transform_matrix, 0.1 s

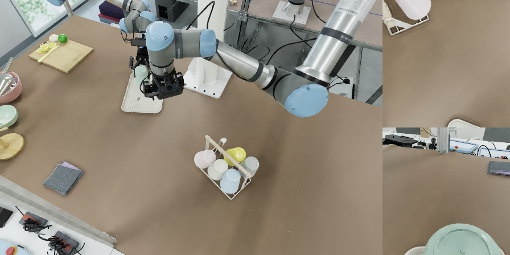R 277 -258 157, 77 22 -60, 28 -96 1, 70. L 472 -1 340, -13 -12 -98, 70 -72 0, 88. Camera 977 342 1028, -50 -23 -83, -41 91 0
right matrix: 0.573 0.281 0.770 0.277 0.173 -0.960 0.222 -0.258 0.801 0.006 -0.598 0.157; gripper: 0.070
left matrix: 0.706 0.696 -0.127 0.472 0.686 -0.718 -0.120 -0.001 -0.175 -0.002 -0.985 0.340; gripper: 0.088

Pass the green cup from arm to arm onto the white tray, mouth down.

right matrix: 0.584 0.241 0.775 0.267 0.148 -0.971 0.190 -0.266 0.798 0.004 -0.603 0.139; gripper: 0.030
left matrix: 0.706 0.696 -0.127 0.471 0.686 -0.718 -0.120 -0.001 -0.174 -0.003 -0.985 0.340
